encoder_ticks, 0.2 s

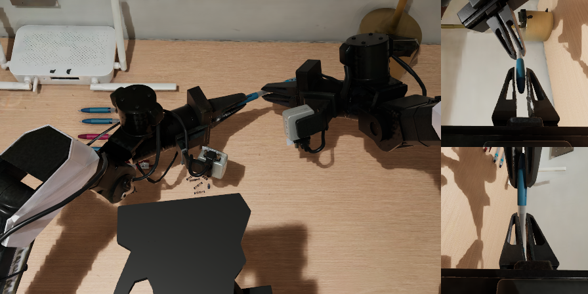R joints 11 108 -53 -24 41 -94, 413 -145 162, 47 76 -45, 56 13 82, 8. L joints -39 135 -69 -64 -30 97, 400 -93 162, 35 -93 -8, -9 5 -99, 14. Camera -11 7 851, 44 -8 -90, -13 -99 3
2168,3275,1443,1776,2515,980,8,1606,3581,1268,1321,1710,3157,14

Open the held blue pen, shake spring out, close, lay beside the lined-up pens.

2165,3275,1441,1779,2513,978,0,1606,3580,1267,1325,1710,3153,30
